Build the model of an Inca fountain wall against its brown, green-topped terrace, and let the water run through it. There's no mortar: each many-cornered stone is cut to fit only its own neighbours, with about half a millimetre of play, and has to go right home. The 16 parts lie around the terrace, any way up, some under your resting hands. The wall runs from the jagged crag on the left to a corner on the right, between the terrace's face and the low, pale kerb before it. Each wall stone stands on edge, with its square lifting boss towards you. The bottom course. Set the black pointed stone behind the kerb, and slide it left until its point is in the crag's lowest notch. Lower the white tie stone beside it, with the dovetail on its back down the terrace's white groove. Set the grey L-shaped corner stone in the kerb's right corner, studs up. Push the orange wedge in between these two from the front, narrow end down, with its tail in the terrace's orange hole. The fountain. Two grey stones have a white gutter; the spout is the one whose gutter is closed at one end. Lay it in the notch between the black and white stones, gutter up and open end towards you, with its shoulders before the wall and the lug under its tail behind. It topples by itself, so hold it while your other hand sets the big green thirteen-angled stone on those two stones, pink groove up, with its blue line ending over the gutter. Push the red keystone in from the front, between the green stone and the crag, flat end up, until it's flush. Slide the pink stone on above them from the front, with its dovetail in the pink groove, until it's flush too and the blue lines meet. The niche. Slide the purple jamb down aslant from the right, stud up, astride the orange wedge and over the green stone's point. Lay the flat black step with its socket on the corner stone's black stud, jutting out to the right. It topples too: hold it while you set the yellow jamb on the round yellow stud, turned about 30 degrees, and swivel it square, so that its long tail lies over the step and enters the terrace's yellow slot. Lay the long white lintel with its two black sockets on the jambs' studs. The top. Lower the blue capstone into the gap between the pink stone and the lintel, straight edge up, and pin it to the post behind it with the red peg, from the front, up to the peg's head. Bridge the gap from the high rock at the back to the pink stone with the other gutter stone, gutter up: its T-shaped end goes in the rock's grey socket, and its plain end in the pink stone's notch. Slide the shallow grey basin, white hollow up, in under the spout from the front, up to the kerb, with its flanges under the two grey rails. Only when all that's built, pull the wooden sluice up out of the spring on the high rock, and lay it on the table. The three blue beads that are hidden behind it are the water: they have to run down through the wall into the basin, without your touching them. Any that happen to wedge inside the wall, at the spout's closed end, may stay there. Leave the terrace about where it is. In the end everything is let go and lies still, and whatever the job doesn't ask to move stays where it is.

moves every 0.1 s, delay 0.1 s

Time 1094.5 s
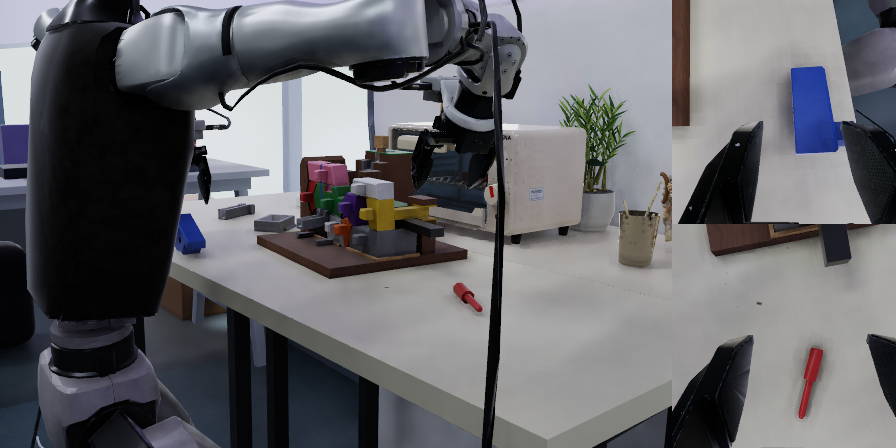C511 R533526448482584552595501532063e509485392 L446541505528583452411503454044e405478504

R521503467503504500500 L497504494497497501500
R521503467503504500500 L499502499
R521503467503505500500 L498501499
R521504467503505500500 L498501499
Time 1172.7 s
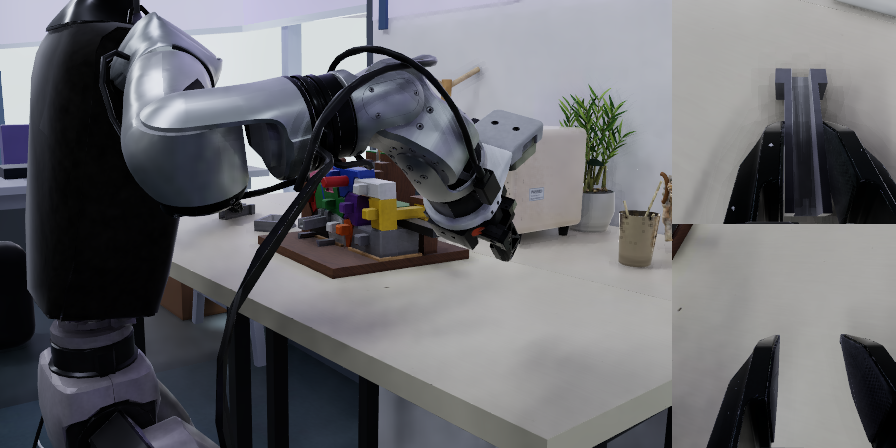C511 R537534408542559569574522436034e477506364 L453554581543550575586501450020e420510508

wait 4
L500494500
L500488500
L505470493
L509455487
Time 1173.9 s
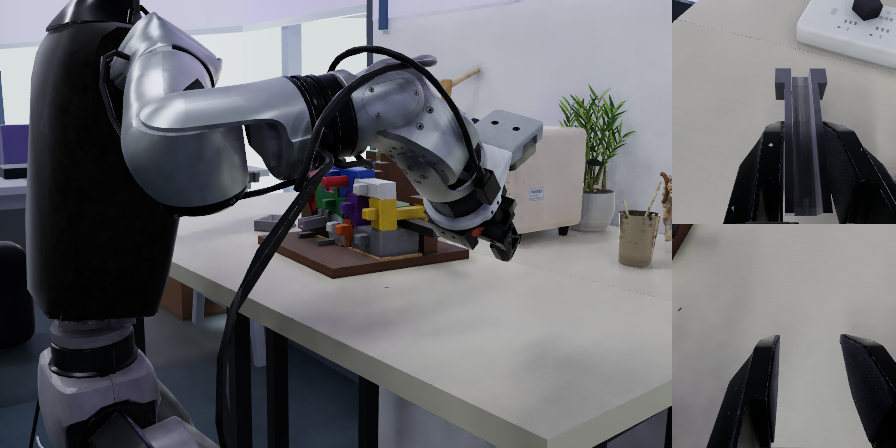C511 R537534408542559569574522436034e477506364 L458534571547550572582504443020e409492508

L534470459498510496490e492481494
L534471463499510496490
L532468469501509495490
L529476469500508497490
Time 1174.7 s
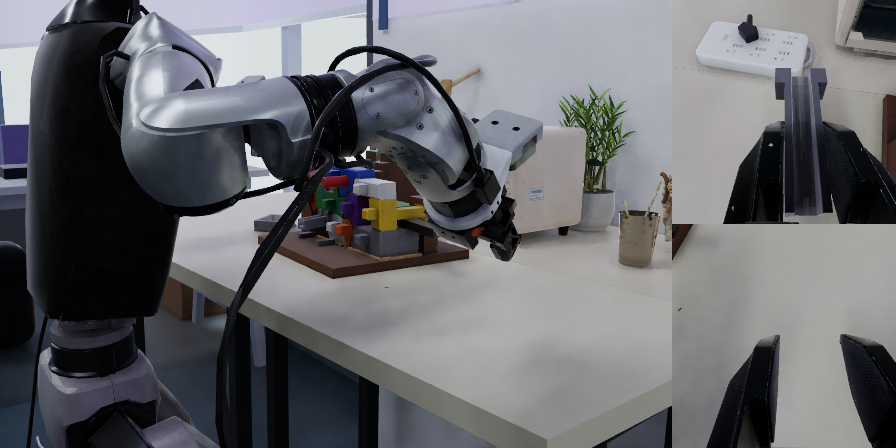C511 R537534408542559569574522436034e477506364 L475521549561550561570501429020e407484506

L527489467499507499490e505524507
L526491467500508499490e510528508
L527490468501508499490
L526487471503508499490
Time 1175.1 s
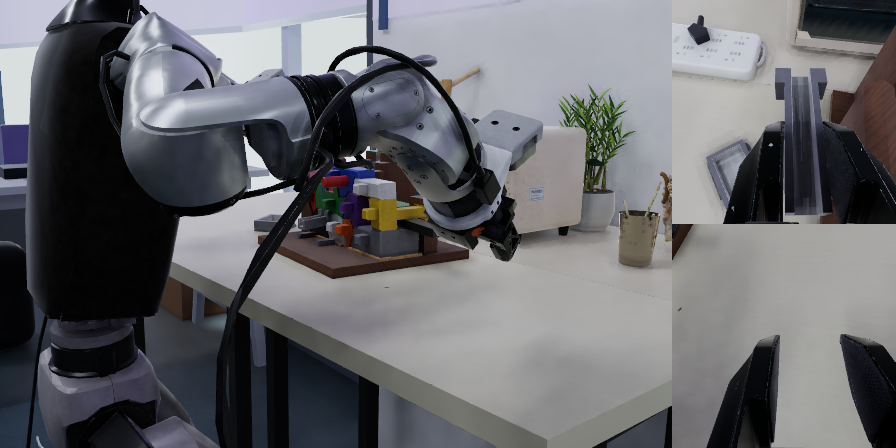C511 R537534408542559569574522436034e477506364 L485519537567551554564498423020e410491508

L527494471502509500490
L525502472500509502490
L525503473500509501490
L517502483501506501490e519518502
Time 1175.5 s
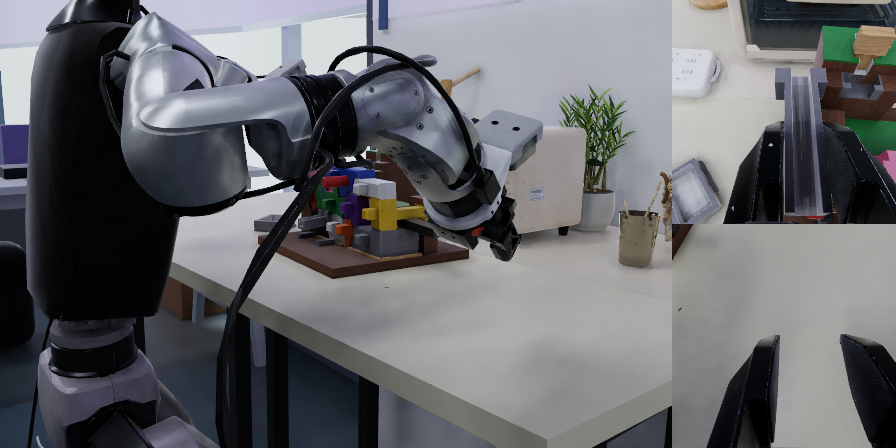C511 R537534408542559569574522436034e477506364 L496517525574550546553499415020e418497511

L515503489501503500490e518519500
L516501494
L515498497502500498490
L513500497
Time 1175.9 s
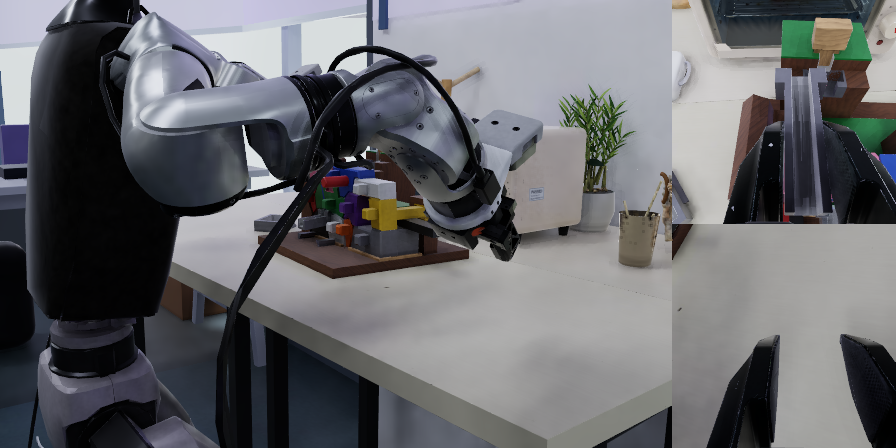C511 R537534408542559569574522436034e477506364 L501519521575551543551499414020e424502511

L511500497501501499490
L510499497
L509499497e511510497
L509498496e511511497
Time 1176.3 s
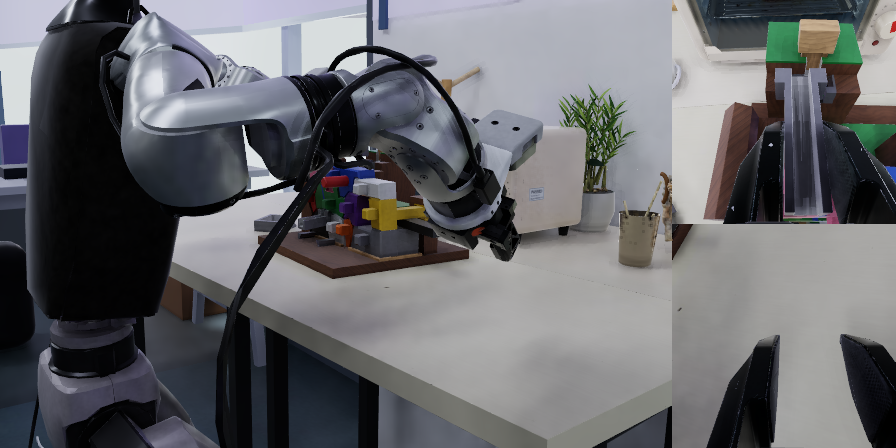C511 R537534408542559569574522436034e477506364 L504520520575551543550500413020e427504511

L509496497500501498490
L507495501
L506494500
L504495499
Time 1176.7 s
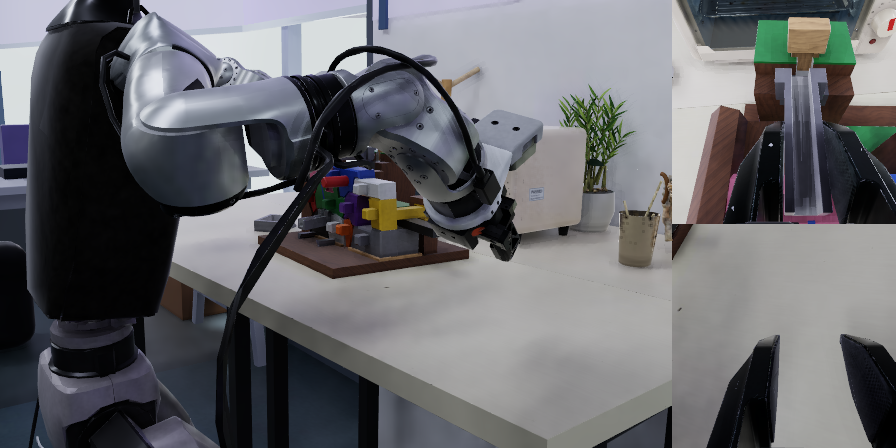C511 R537534408542559569574522436034e477506364 L506521520575551543550500413020e430506510

L503495498
L503495498
L503495498
L503495498
L502495499
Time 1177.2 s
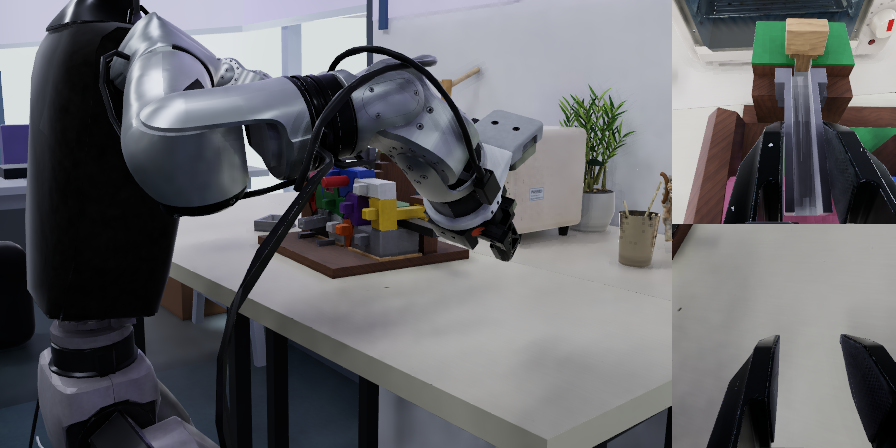C511 R537534408542559569574522436034e477506364 L506521520575551542549500413020e430506510

L501496499
L501497499
L501498499
hold
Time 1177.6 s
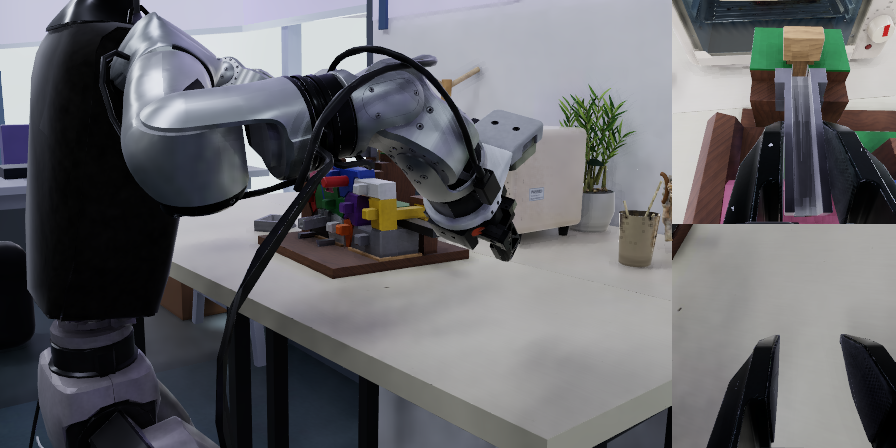C511 R537534408542559569574522436034e477506364 L507520519576550542549499413020e431507510

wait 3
L502502501
L505503501
L506504503501500500490
L506506504
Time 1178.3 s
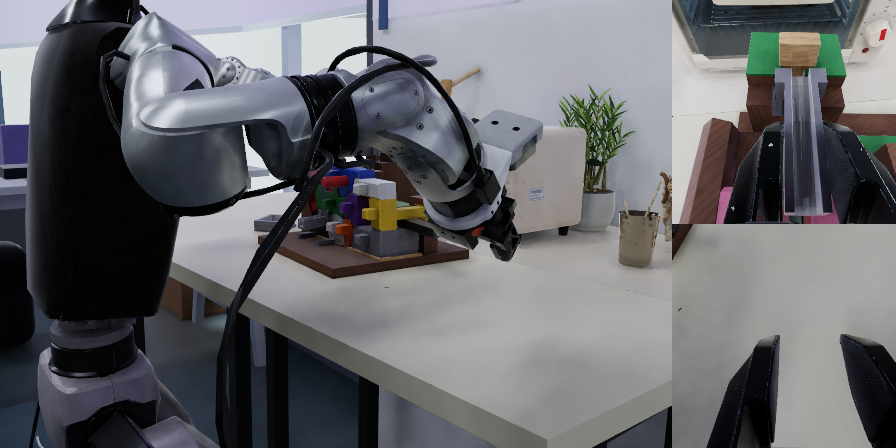C511 R537534408542559569574522436034e477506364 L508520519576549542549499413020e431507510

L504506503
L502504502
L501503501
L500504501e502508497
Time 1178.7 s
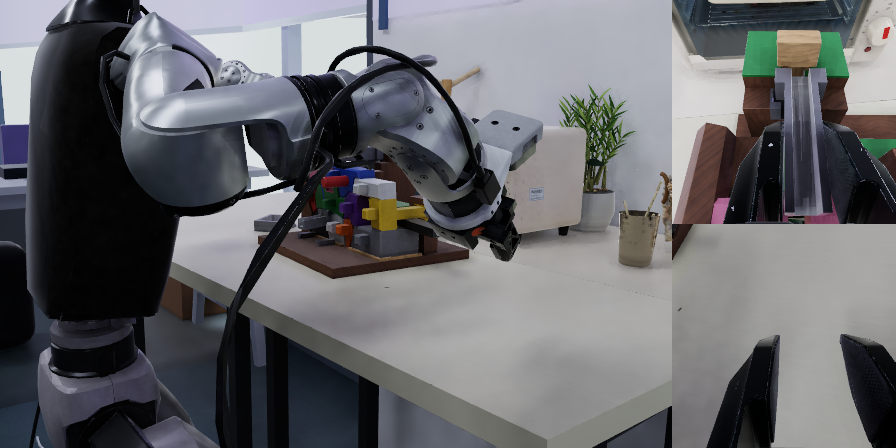C511 R537534408542559569574522436034e477506364 L509521520576549542549500413020e432508509

L500505501e502509497
L499504502
L499505503
L499507502
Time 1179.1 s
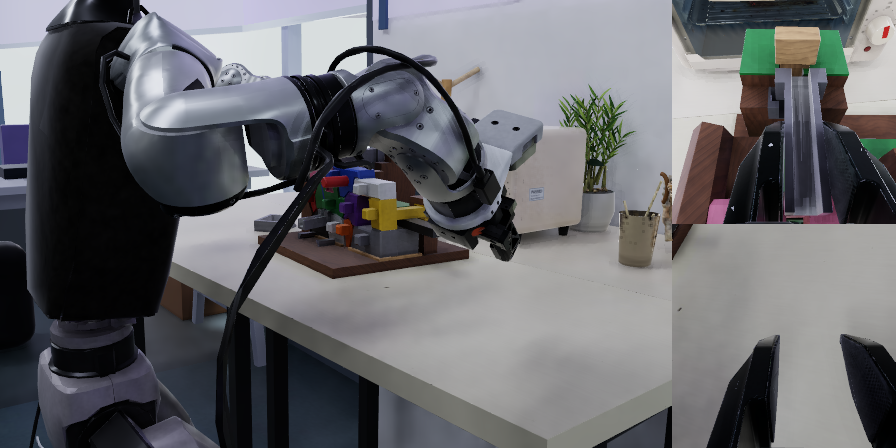C511 R537534408542559569574522436034e477506364 L509522520576549542549499413020e433510509

L499509502
L500500500500500500490
hold
hold
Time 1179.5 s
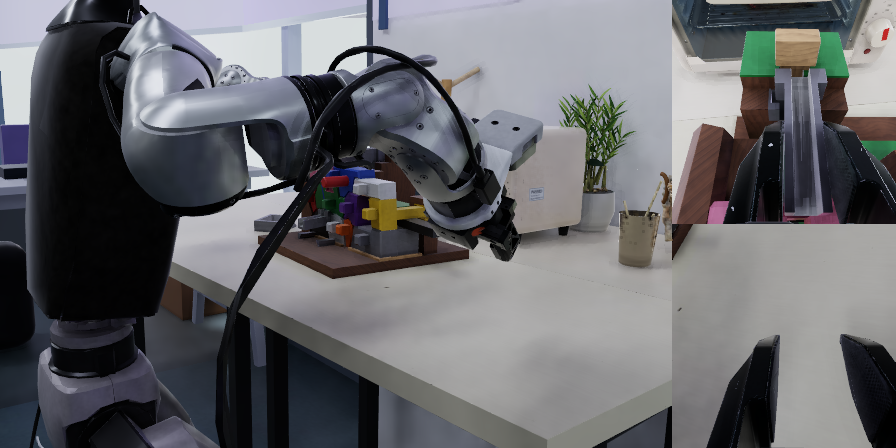C511 R537534408542559569574522436034e477506364 L510522520577548542548500412020e433510509

hold
hold
L499501501
L498501502499499501490
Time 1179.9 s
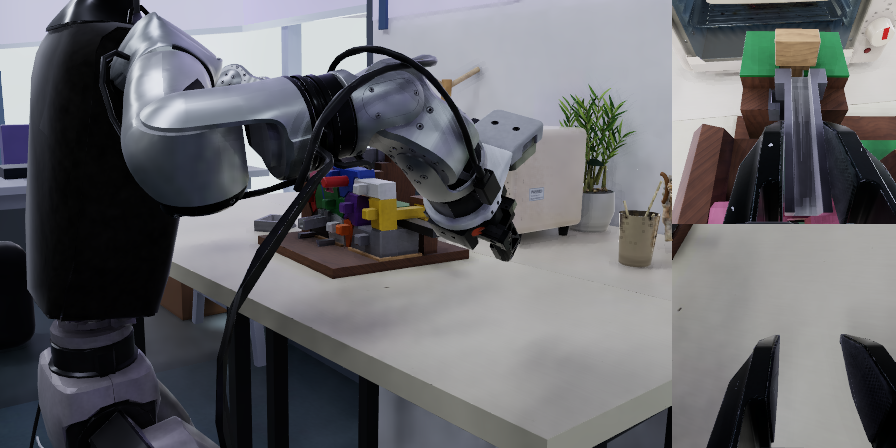C511 R537534408542559569574522436034e477506364 L510522520577548542548500412020e433510509

L497501502
L497501502
L498501501
L499502499
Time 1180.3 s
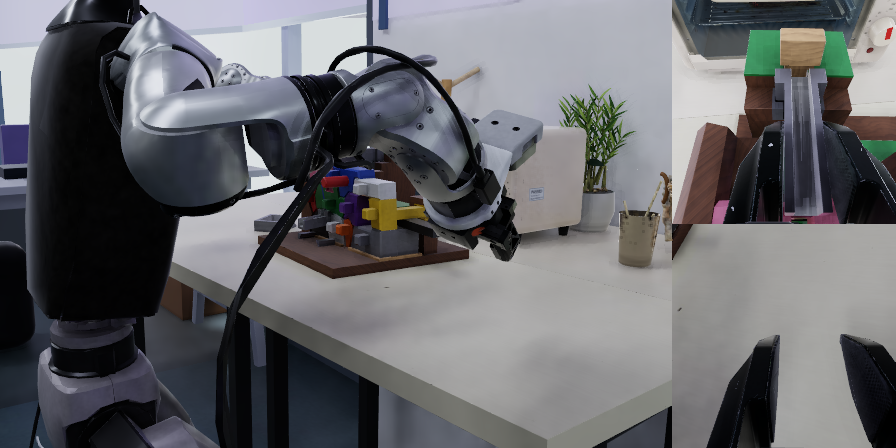C511 R537534408542559569574522436034e477506364 L509522521576549543549499413020e433509509

L499503499
L499503499
L499505499
L500507499
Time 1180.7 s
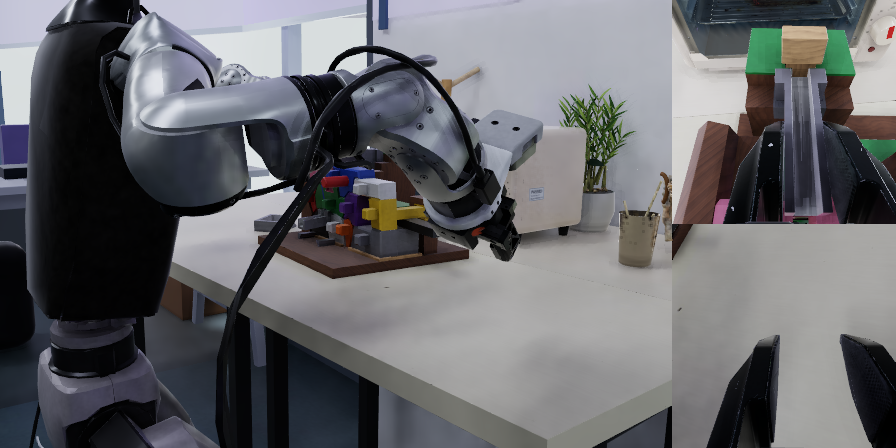C511 R537534408542559569574522436034e477506364 L509522521576549543549499413020e433510509

L500508499
L499510499
L499508500e500508497
L499507499e501507497
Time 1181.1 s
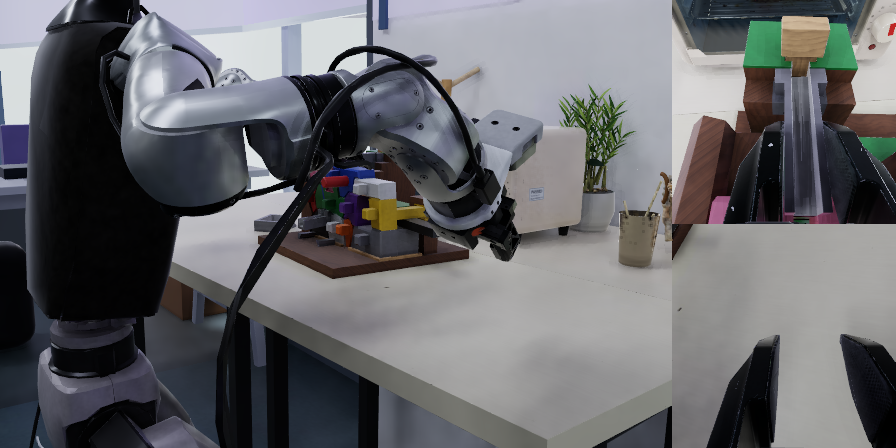C511 R537534408542559569574522436034e477506364 L509525521576549543550498413020e432511508

L499505499
L499505499500501502490
L499504499
L499504499
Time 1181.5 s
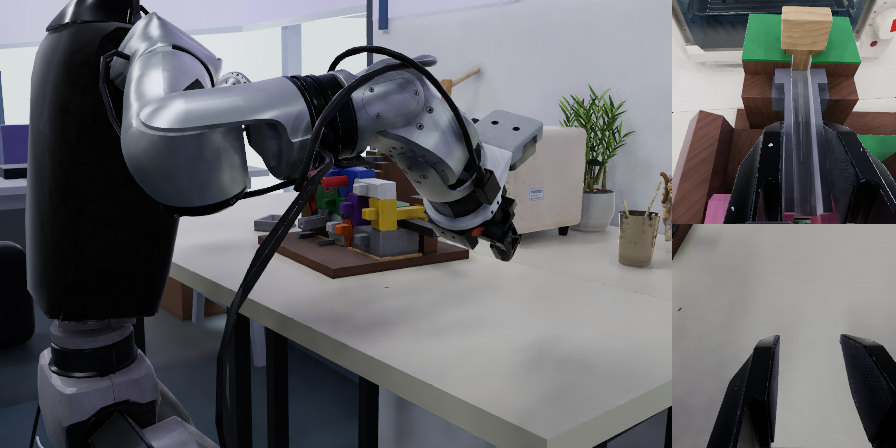C511 R537534408542559569574522436034e477506364 L509525521576549543550498413020e433512508

L499503499
L499503499
L499503499
L499502499
L499502499
L499502499
L500500500
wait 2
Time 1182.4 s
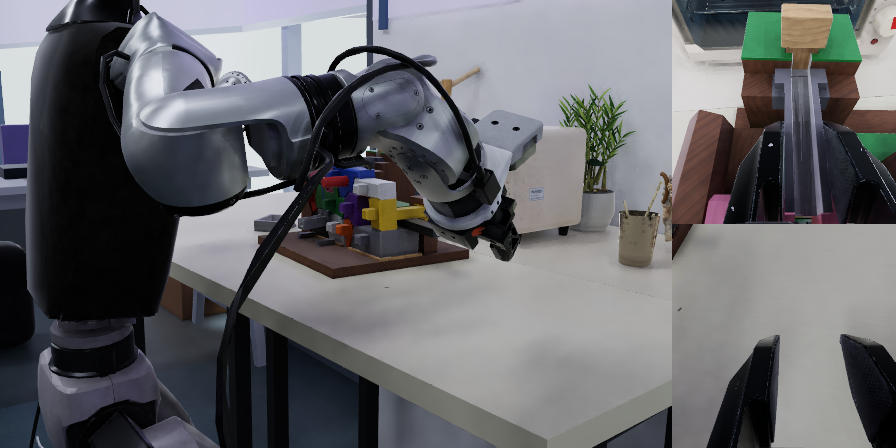C511 R537534408542559569574522436034e477506364 L509526521576550542549499413020e433512508

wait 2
L500499500500500499490
hold
L500498501500499499521
L500499501500499499521
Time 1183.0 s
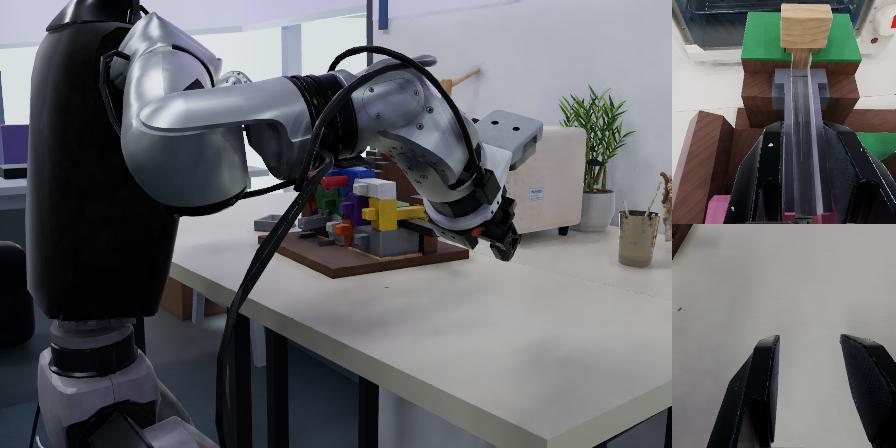C511 R537534408542559569574522436034e477506364 L509526521576550542549499413024e433512508

L500499500500500499515
hold
L501497500
L501497500
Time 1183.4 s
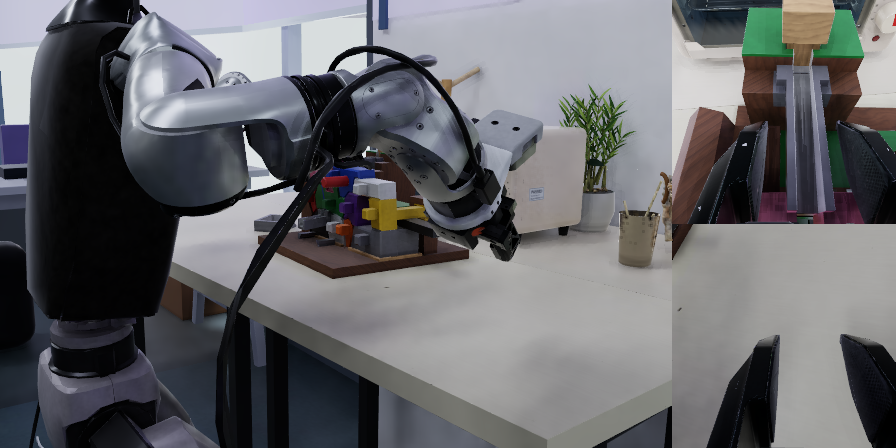C511 R537534408542559569574522436034e477506364 L509526521576550542549499413039e433512508

L501498500
L501498500
hold
L497497498
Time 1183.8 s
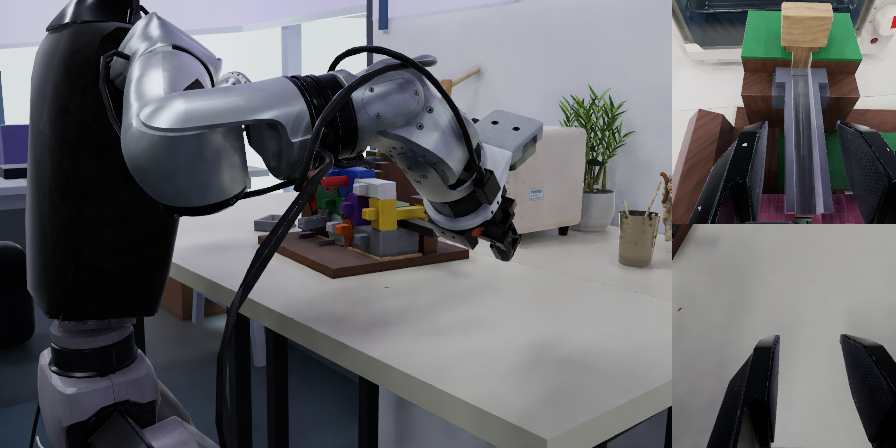C511 R537534408542559569574522436034e477506364 L509526521576550542549499413039e432512508

L494495497
L483489491
L474486485
L478487486
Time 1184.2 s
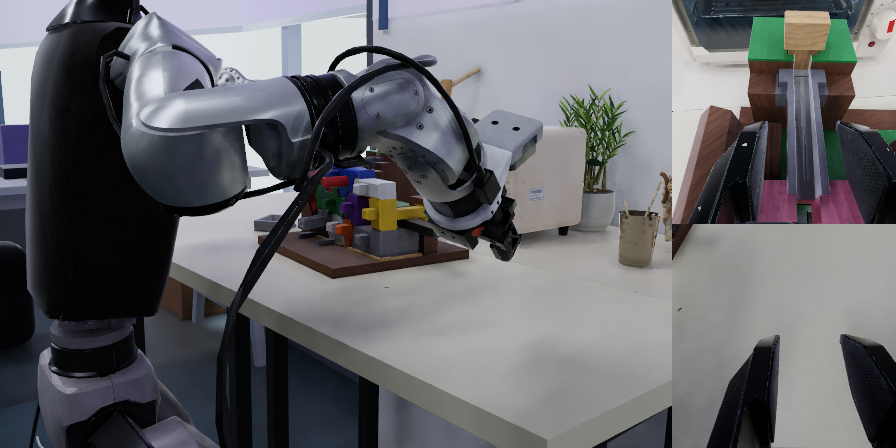C511 R537534408542559569574522436034e477506364 L506523519576549543550499413039e430511508

L485483494506498498500
L487479503512494496500e496502499
L481471509517493496525e492498501
L477465512519493496525
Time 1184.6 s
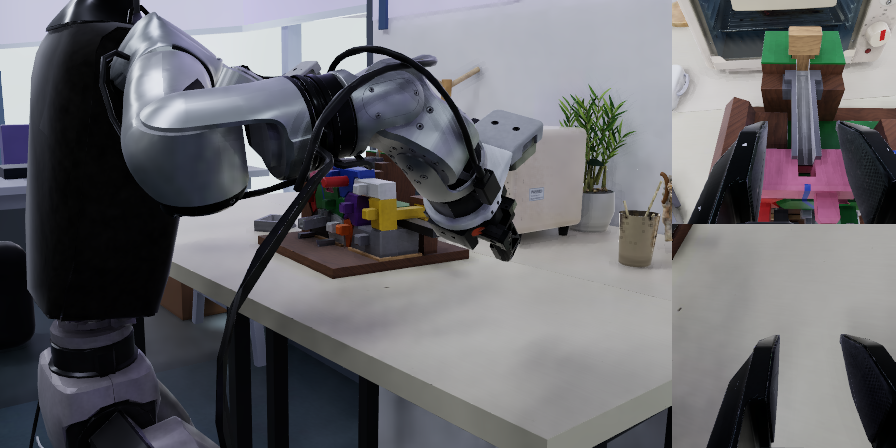C511 R537534408542559569574522436034e477506364 L500516517576543548552504415044e426510509

L470465514521493497515
L466469511520494497500
L466488515513492497500
L468503519507490495500
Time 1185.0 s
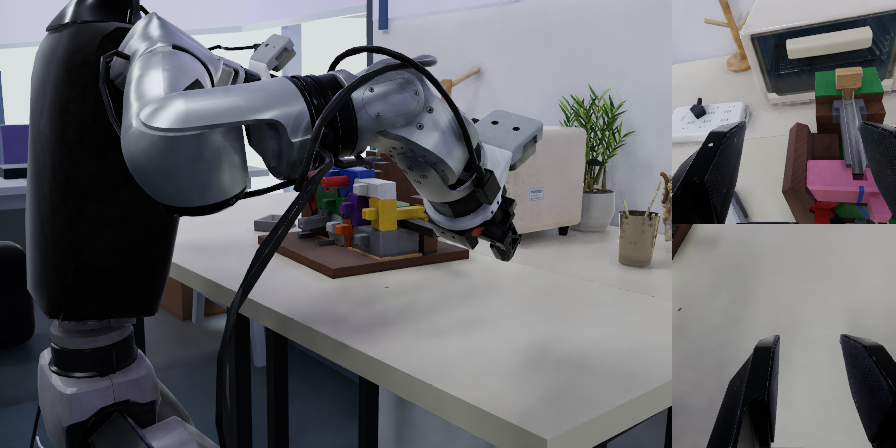C511 R537534408542559569574522436034e477506364 L490505522573527563559521422064e419508509

L474509521503489494500
L479514521500489494500
L483521521497488495500
L484529521495488496500
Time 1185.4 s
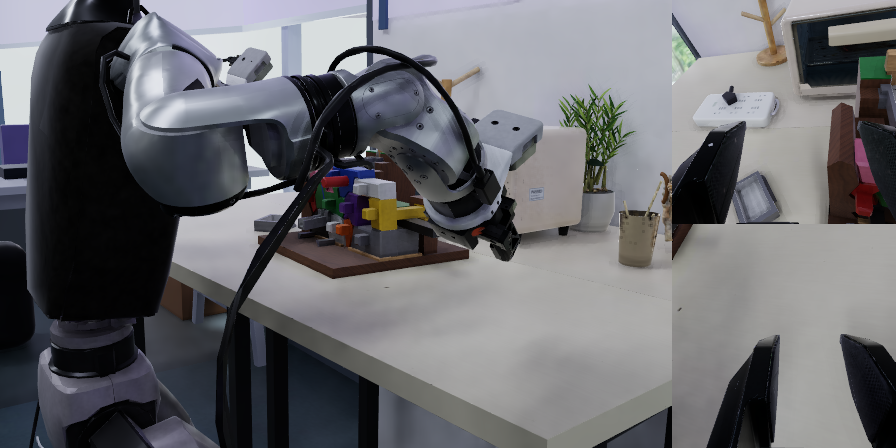C511 R537534408542559569574522436034e477506364 L480512528566523571570517430064e410513504

L485533521494487497500
L486538518493488498500
L487538515493488499500
L487539511493488500500
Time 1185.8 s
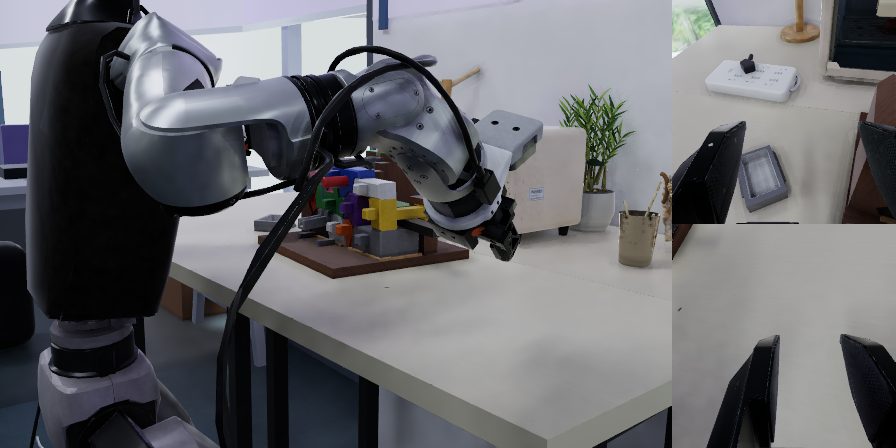C511 R537534408542559569574522436034e477506364 L476521534557527578579509439064e407520499

L487542509492488501500
L488540506492489502500
L489538503492490503500
L490534500493491503500
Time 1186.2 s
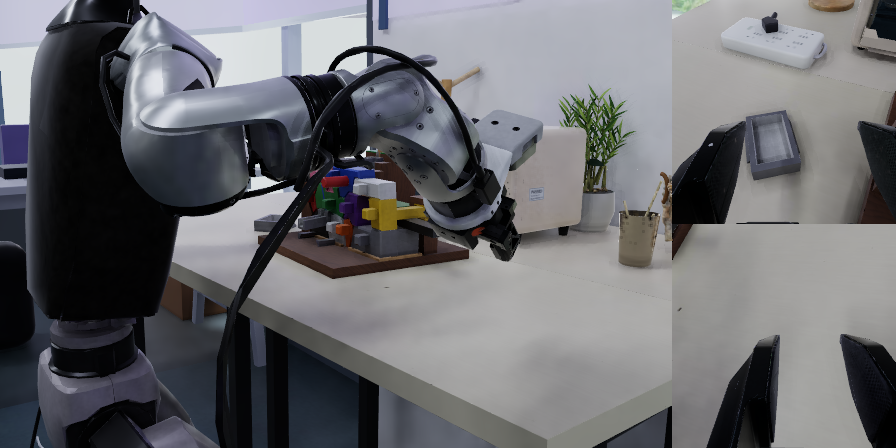C511 R537534408542559569574522436034e477506364 L473534537547534582586502450064e407525494

L490532499493491503500
L492527499494493503500
L494519498496496503500
L495515497497496503500
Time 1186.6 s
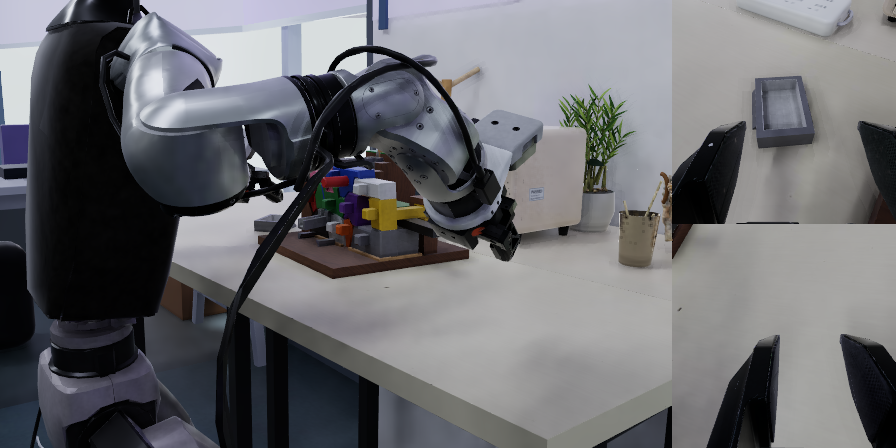C511 R537534408542559569574522436034e477506364 L470543537538542583591499458064e409529491

L496514496497496503500
L497515496496495503500
L497514496496496504500
L497513496496496504500
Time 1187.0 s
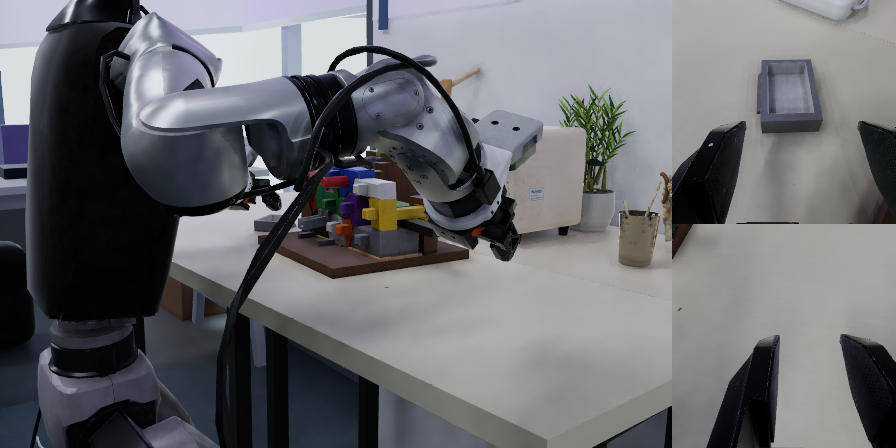C511 R537534408542559569574522436034e477506364 L470546537534545583593499463064e410530490

L497514495496497504500
L498515494495497503500
L498512494496499503500
L499509495497500502500
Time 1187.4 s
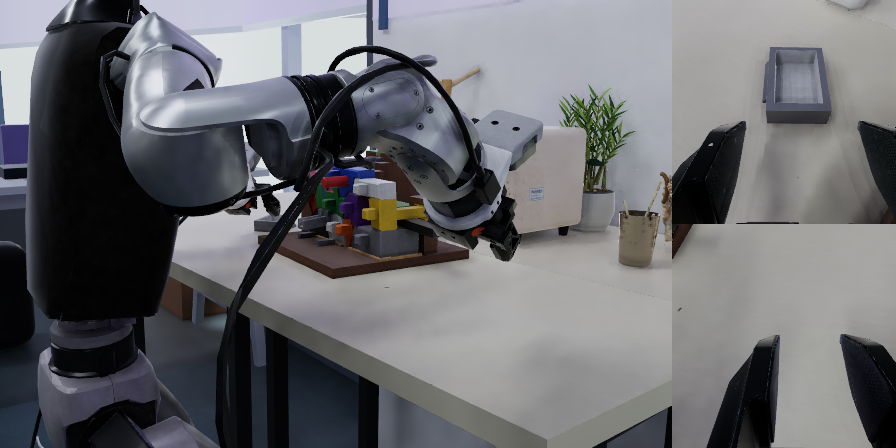C511 R537534408542559569574522436034e477506364 L469548537528548583595500468064e412531489

L499506496
L499506496
L500505496
L500505496
L500505496
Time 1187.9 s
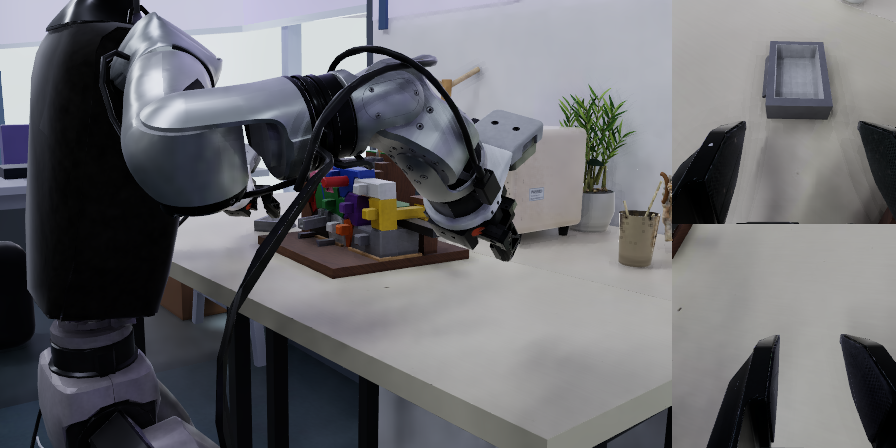C511 R537534408542559569574522436034e477506364 L469549536528549583595500468064e412531489

L499504497
L499502498
hold
hold
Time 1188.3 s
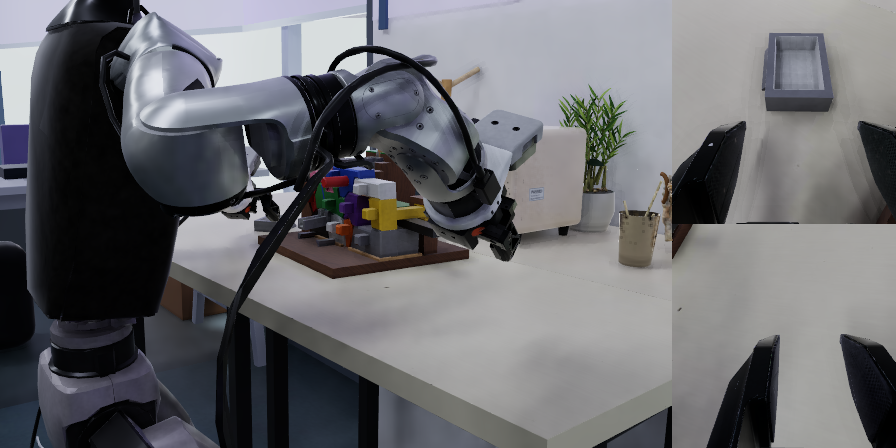C511 R537534408542559569574522436034e477506364 L468550536528550582595501468064e412531489

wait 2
L504504508
L506508515501501500500
L506509518
L504507517
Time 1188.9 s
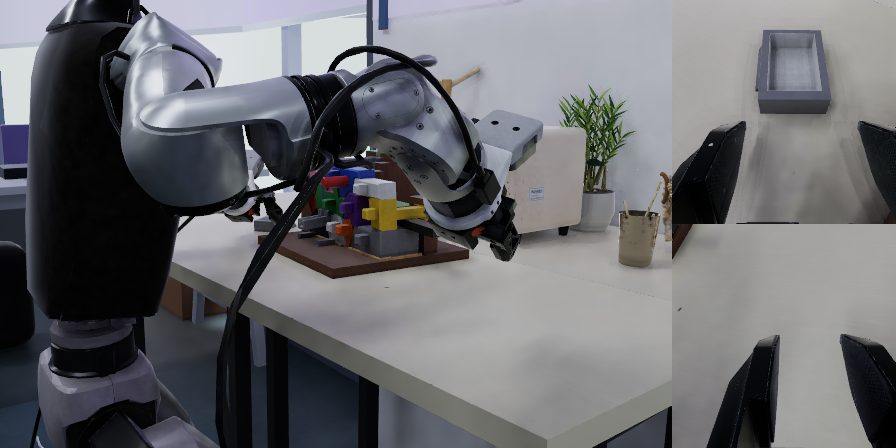C511 R537534408542559569574522436034e477506364 L470552538529551581594500467064e413531490

L503505515
L503504514
L502503512
L501500509
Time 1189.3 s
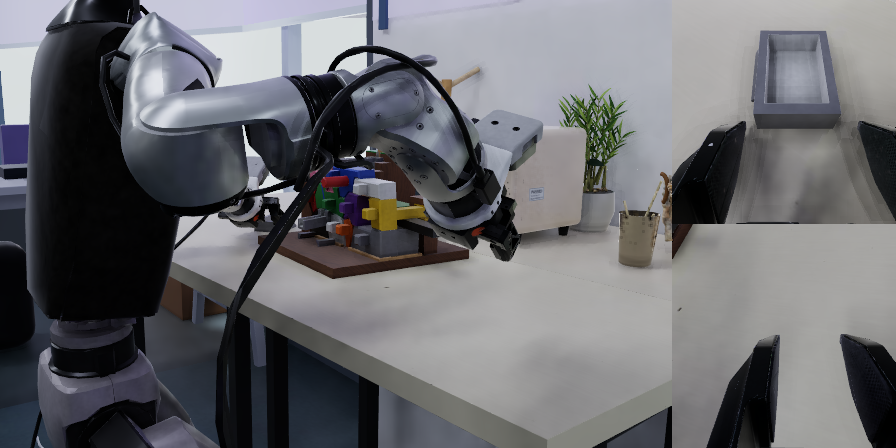C511 R537534408542559569574522436034e477506364 L471555542529551581594500467064e415531491

L501500509
L502500509
L502501511
L501500509
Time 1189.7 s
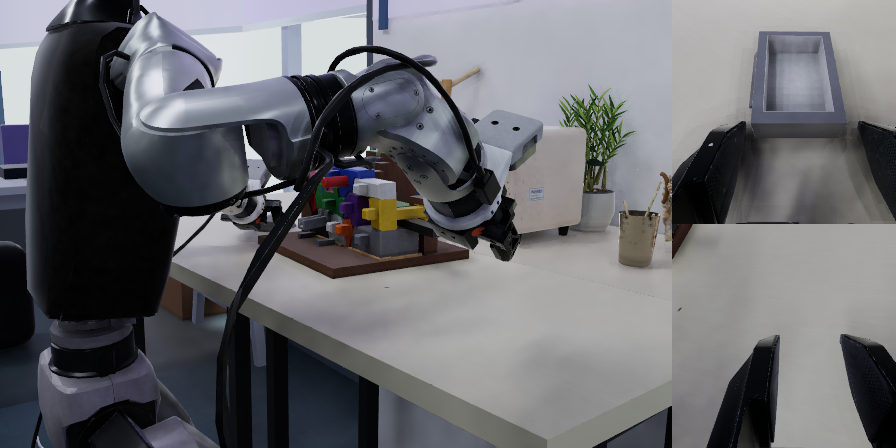C511 R537534408542559569574522436034e477506364 L472557544528551581594500467064e416531491

L501499508
L500498505
L500498504
L500498503
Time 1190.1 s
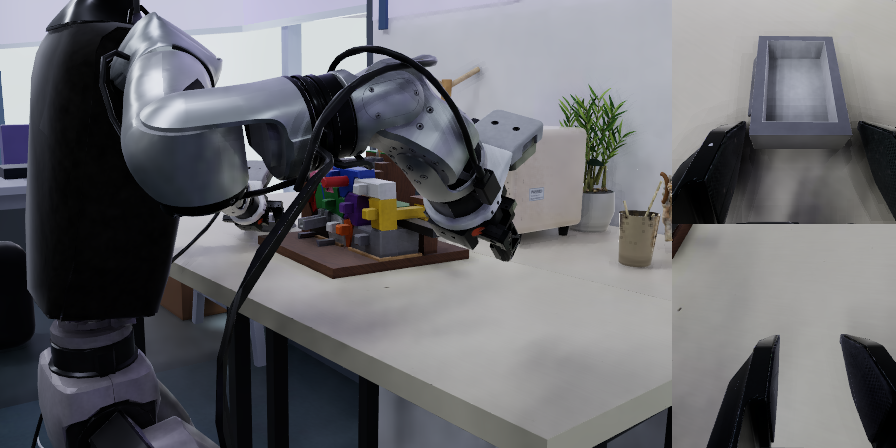C511 R537534408542559569574522436034e477506364 L472557545529551581594500467064e417531492

L500498503
L500498503
L500498502
L500498501501500500471
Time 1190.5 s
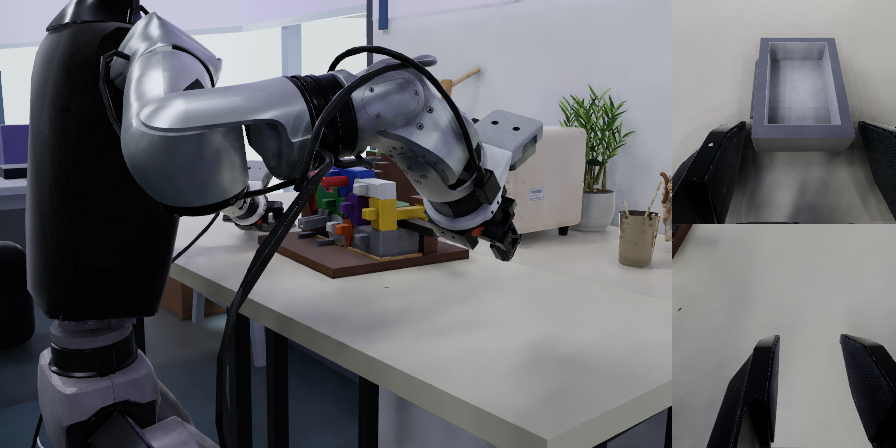C511 R537534408542559569574522436034e477506364 L472557545528550582594501467064e417531492

L500498501500500500471
L500498500500500500482
L501499500500500500489
L501500499500500499488
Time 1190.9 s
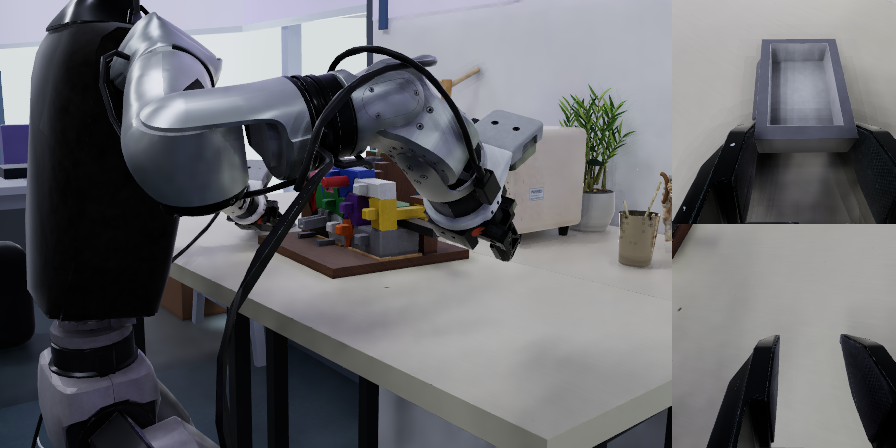C511 R537534408542559569574522436034e477506364 L472557546528550582594502467048e417531492

L501500500500500500488
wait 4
L499495499
L500488499
L500468490503507501490
L498451482507514502490
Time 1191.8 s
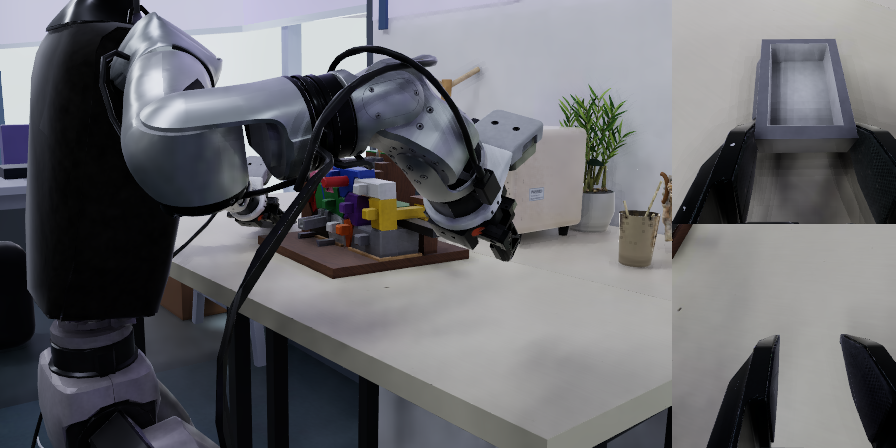C511 R537534408542559569574522436034e477506364 L472554545528549582594503466048e416530493

L497453471507517501490
L499466463504516501490
L499475461503514500490
L499482473502510500490
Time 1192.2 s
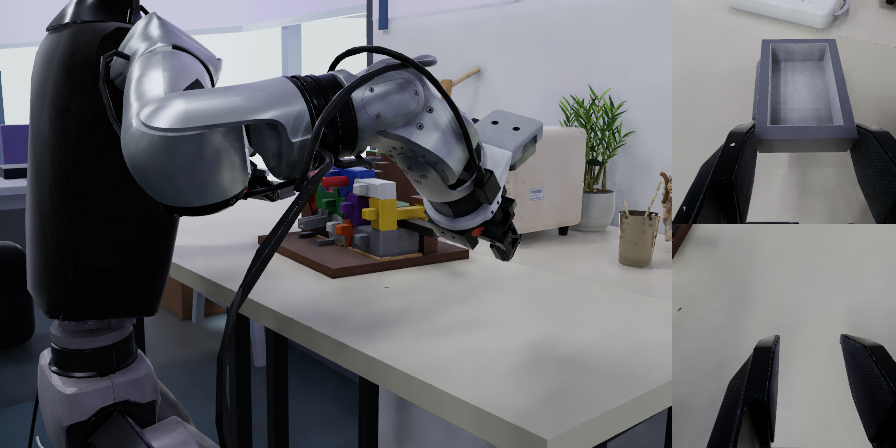C511 R537534408542559569574522436034e477506364 L471540536541544580586508450048e408525494

L498489472501509500490
L496494467501510500490
L495496459501512501490
L497496469501509501490
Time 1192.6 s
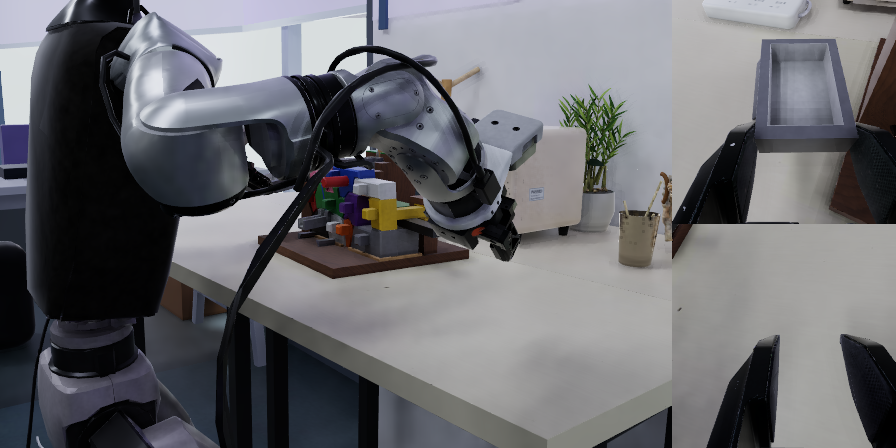C511 R537534408542559569574522436034e477506364 L470537525551544574580509440048e403524493

L499500470501509500490
L497507466500510501490
L497510459499512501490
L499505470500509499490
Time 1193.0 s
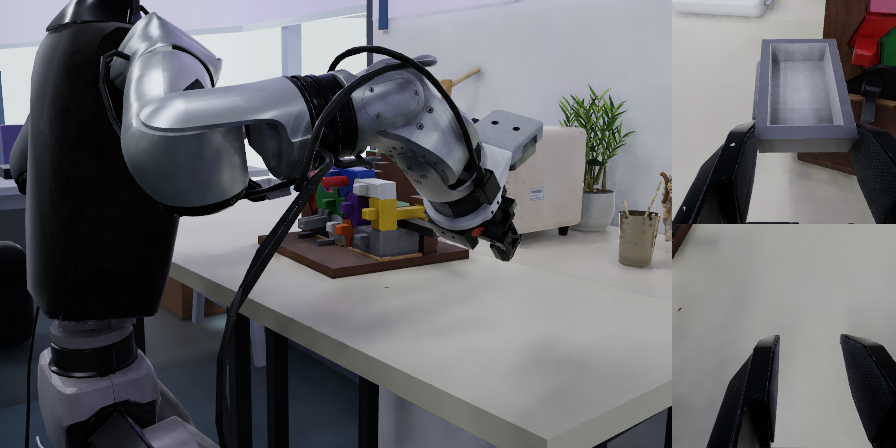C511 R537534408542559569574522436034e477506364 L469538514558545568572511431048e399523489

L501511470498509499490
L503514469496510498490
L503515467496511498490
L502513472497510499490
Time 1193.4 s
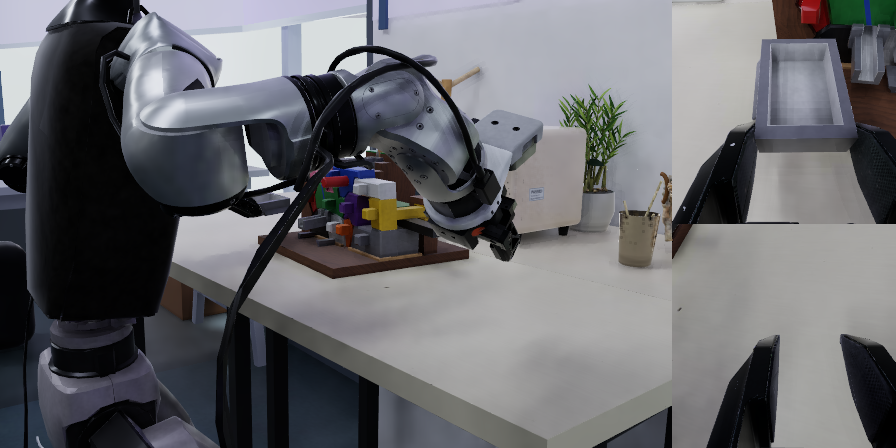C511 R537534408542559569574522436034e477506364 L469543504565546560564509423048e395521488

L501509481498506499490
L503511488497506500490
L504512492496506500490e500495506
L504513493495506500490e500494507
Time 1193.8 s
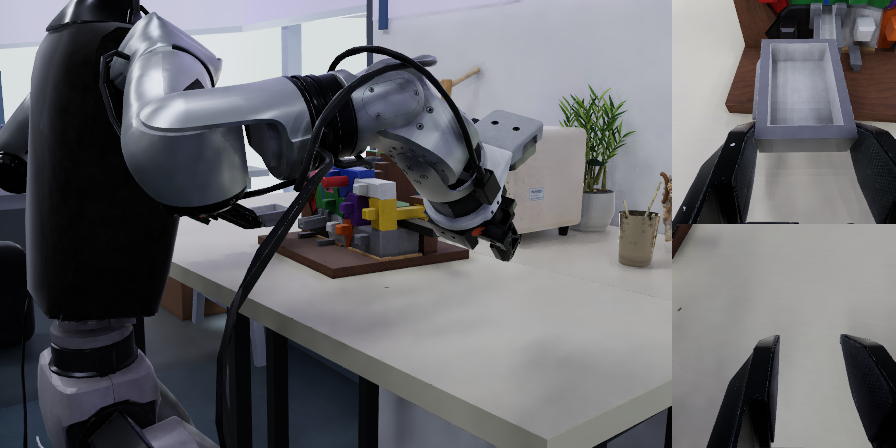C511 R537534408542559569574522436034e477506364 L470546498572547552556506417048e394521487

L503511494495505500490
L502512493495504500490
L502511493496504501490
L502510493496504501490
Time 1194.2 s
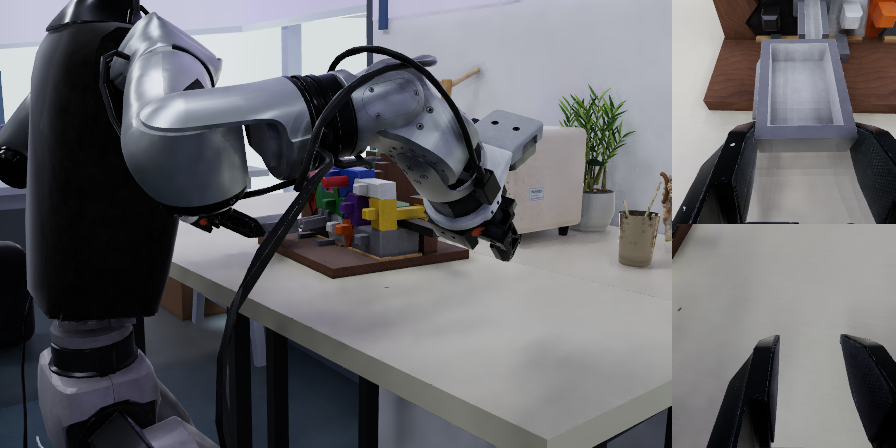C511 R537534408542559569574522436034e477506364 L472549497574548547552504415048e394520488

L502509494496505500490
L500507495497503500490
L499505497
L498503498
